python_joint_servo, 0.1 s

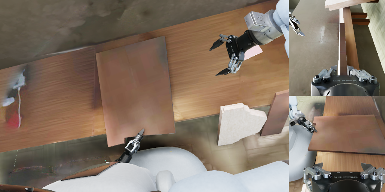R joints -18 15 -13 80 30 2 -87, 414 -356 257, -1 65 -76, 100 0 -1, 98. L joints 61 -53 50 -79 56 22 -54, 248 -20 17, 73 -68 0, -1 0 -100, 26. Camera 108 -228 1021, 29 17 -94, -14 -97 -21
right.servo_j([-0.308, 0.258, -0.221, 1.389, 0.524, 0.032, -1.526])
right.gripper.move(0.098)
left.servo_j([1.058, -0.932, 0.875, -1.371, 0.985, 0.390, -0.940])
left.gripper.move(0.026)

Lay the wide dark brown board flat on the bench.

right.servo_j([-0.316, 0.232, -0.261, 1.439, 0.450, 0.002, -1.523])
right.gripper.move(0.080)
left.servo_j([1.061, -0.929, 0.876, -1.372, 0.986, 0.390, -0.944])
left.gripper.move(0.044)
